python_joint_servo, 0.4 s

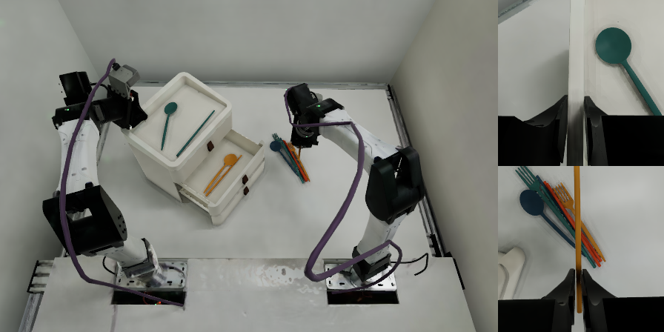R joints 29 104 87 -49 17 34, 375 -140 149, 47 -10 -88, -17 -98 2, 4. L joints 19 85 79 -39 43 34, 392 333 267, 71 -48 -51, -56 -83 2, 16. Camera -182 37 964, 50 -1 -87, 0 -100 2
right.servo_j([0.501, 1.815, 1.521, -0.863, 0.303, 0.597])
right.gripper.move(0.004)
left.servo_j([0.338, 1.487, 1.387, -0.689, 0.759, 0.599])
left.gripper.move(0.016)

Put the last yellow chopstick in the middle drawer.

right.servo_j([0.555, 1.829, 1.590, -0.944, 0.315, 0.698])
right.gripper.move(0.000)
left.gripper.move(0.000)
